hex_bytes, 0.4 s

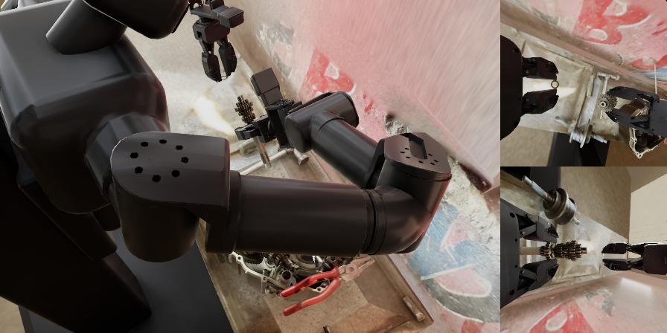R 1 772 654, -38 71 59, 85 0 53, 40. L -78 744 823, 19 95 -24, -72 -4 -70, 24. Camera 905, 0 83 56, 100 0 0

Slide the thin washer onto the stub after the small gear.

800800800800800800FFFAE792D6F4774B1494FFFF
